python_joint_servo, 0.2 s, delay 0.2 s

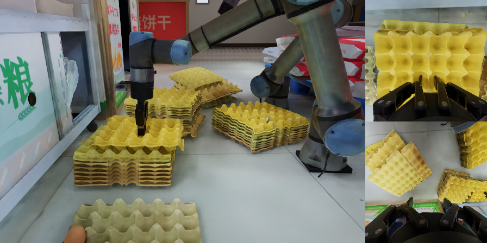R joints 45 -128 111 -94 -70 -40, 372 -357 423, 48 2 -88, 0 100 2, 88. L joints 79 -67 95 -119 -87 165, 636 327 124, 5 4 -100, 7 -100 -3, 36. Camera 443 1166 453, 6 -94 -33, -100 -6 0
right.servo_j([0.785, -2.226, 1.937, -1.649, -1.217, -0.703])
right.gripper.move(0.088)
left.servo_j([1.371, -1.177, 1.650, -2.083, -1.518, 2.882])
left.gripper.move(0.036)

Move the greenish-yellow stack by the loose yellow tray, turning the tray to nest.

left.servo_j([1.370, -1.172, 1.660, -2.097, -1.518, 2.876])
left.gripper.move(0.017)
